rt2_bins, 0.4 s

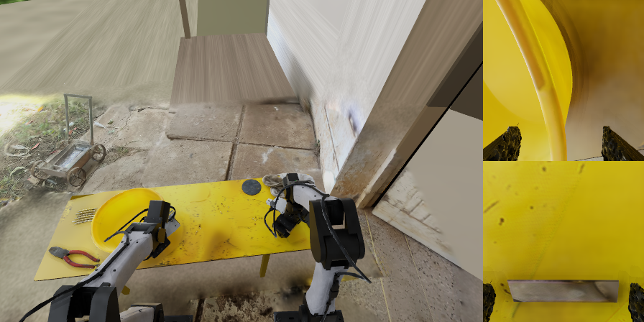R 318 -215 18, -1 0 -100, 69 -72 -1, 94. L 255 287 72, 32 40 -86, -56 -65 -52, 57. Camera -101 -18 868, 67 -2 -74, -3 -100 0

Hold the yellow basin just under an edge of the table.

0 127 127 127 127 129 128 0 128 128 127 128 128 128 112
